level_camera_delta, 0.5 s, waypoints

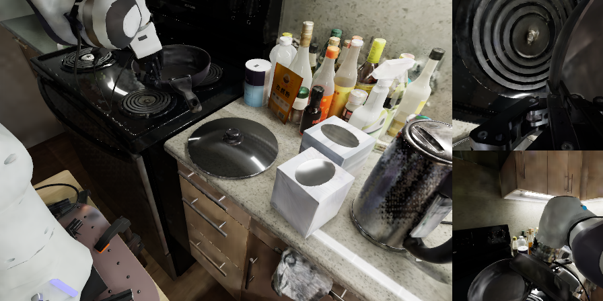R -204 409 739, 6 95 31, 26 -32 91, 6. Camera 534, 0 68 73, 100 0 0

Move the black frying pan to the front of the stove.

R435490474496449499494
